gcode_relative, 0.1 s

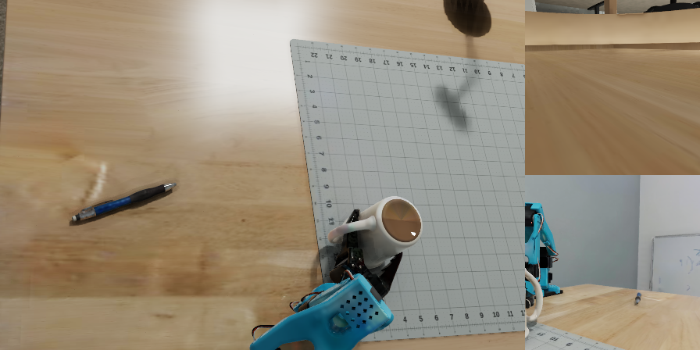R 158 -240 44, 54 -84 -2, 84 54 2, 70. Camera -31 237 784, 34 -36 -87, -14 -93 34

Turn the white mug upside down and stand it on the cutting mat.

G91 G1 X0.0 Y0.0 Z0.0 A-0.2 B0.0 C0.0 S35.5
